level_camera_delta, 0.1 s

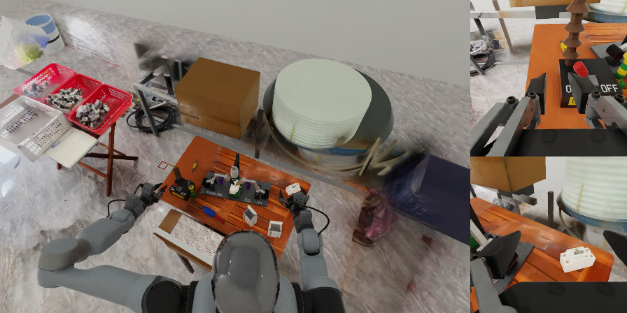R 238 1194 645, -12 26 96, 99 -1 12, 98. L -388 1228 687, 40 43 81, 90 0 -44, 30. Camera 1338, -2 82 57, 100 2 0

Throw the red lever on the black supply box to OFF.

L499502505500500500499
